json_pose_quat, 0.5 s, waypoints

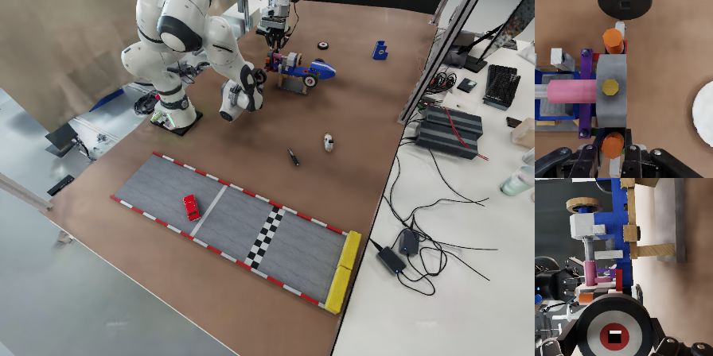R 237 -137 106, -6 100 -3, -3 -3 -100, 76. L 228 48 142, 2 -26 -97, -100 -10 1, 23. Camera 846 -1128 869, -28 48 -83, 87 49 -2
{"right": {"position": [0.237, -0.137, 0.106], "rotation": [0.697, -0.717, -0.010, 0.031], "gripper": 0.076}, "left": {"position": [0.228, 0.048, 0.142], "rotation": [0.089, 0.734, -0.666, 0.095], "gripper": 0.023}}

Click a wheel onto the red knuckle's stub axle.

{"right": {"position": [0.244, -0.119, 0.108], "rotation": [0.705, -0.709, -0.013, 0.011], "gripper": 0.036}, "left": {"position": [0.227, 0.050, 0.140], "rotation": [0.086, 0.735, -0.666, 0.095], "gripper": 0.000}}
